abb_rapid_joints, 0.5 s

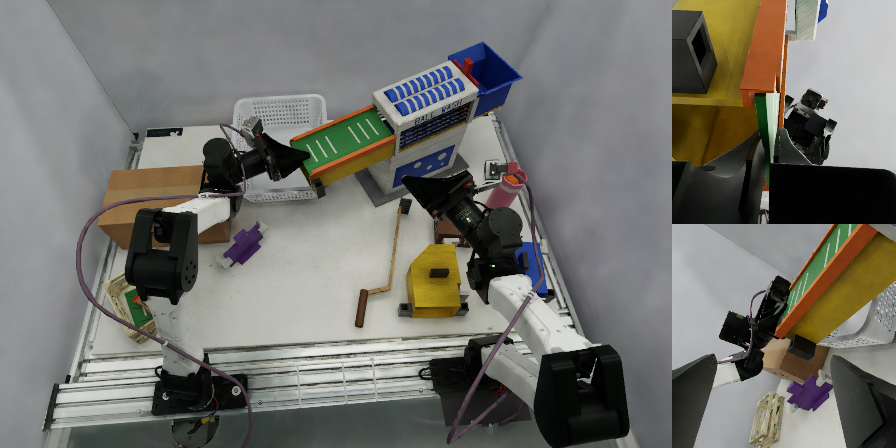R joints 5 59 26 44 -26 65, 324 -175 282, 85 50 17, 38 -35 -86, 83. L joints -12 118 73 50 57 -95, 457 49 233, 37 -93 5, -2 5 100, 8. Camera -141 10 932, 51 -3 -86, -7 -100 -1
T_ROB_R: MoveAbsJ [4.5,58.9,25.6,44.1,-25.9,65.3], vmax, fine, tool0;
T_ROB_R: g_MoveTo 82.7;
T_ROB_L: MoveAbsJ [-11.6,118.0,73.5,50.1,56.7,-94.8], vmax, fine, tool0;
T_ROB_L: g_MoveTo 7.6;

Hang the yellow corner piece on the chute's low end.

T_ROB_R: MoveAbsJ [-18.7,72.5,34.1,49.8,-56.3,80.7], vmax, fine, tool0;
T_ROB_R: g_MoveTo 83.6;
T_ROB_L: MoveAbsJ [-8.4,115.5,68.7,53.0,59.8,-95.4], vmax, fine, tool0;
T_ROB_L: g_MoveTo 37.6;
